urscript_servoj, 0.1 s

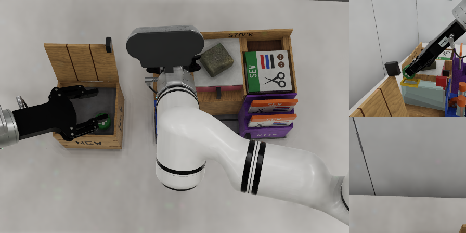R joints 78 112 -139 -71 23 73 84, 501 30 164, 70 7 -71, 10 -100 -1, 14. L joints -15 -85 107 62 -128 -60 104, 395 158 158, 40 -82 -41, -91 -41 -7, 41. Camera 165 10 905, 28 1 -96, 5 -100 0
servoj([1.3609, 1.9534, -2.4212, -1.2315, 0.4005, 1.2731, 1.4689]) # right
rq_move(197) # right
servoj([-0.2545, -1.4918, 1.8695, 1.0889, -2.2301, -1.0407, 1.8106]) # left
rq_move(85) # left

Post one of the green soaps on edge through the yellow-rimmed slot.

servoj([1.3573, 1.9581, -2.4274, -1.2207, 0.3973, 1.2613, 1.4660]) # right
rq_move(255) # right
rq_move(82) # left
